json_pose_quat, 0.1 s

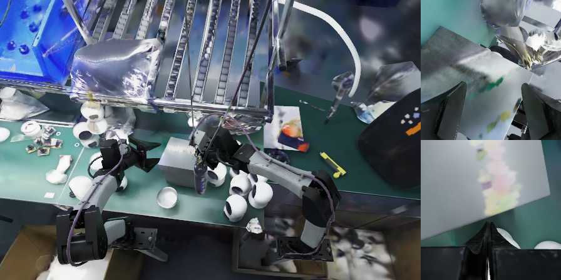R 279 75 152, 26 72 -64, 94 -35 -1, 0. L 310 258 147, 72 -56 -42, 46 -8 88, 72. Camera -134 26 983, 53 2 -85, 5 -100 1
{"right": {"position": [0.279, 0.075, 0.152], "rotation": [0.245, -0.747, -0.513, -0.345], "gripper": 0.000}, "left": {"position": [0.310, 0.258, 0.147], "rotation": [0.506, 0.711, 0.454, 0.180], "gripper": 0.072}}

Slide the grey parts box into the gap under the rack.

{"right": {"position": [0.280, 0.058, 0.166], "rotation": [0.251, -0.729, -0.514, -0.376]}, "left": {"position": [0.299, 0.247, 0.127], "rotation": [0.501, 0.725, 0.436, 0.181], "gripper": 0.071}}
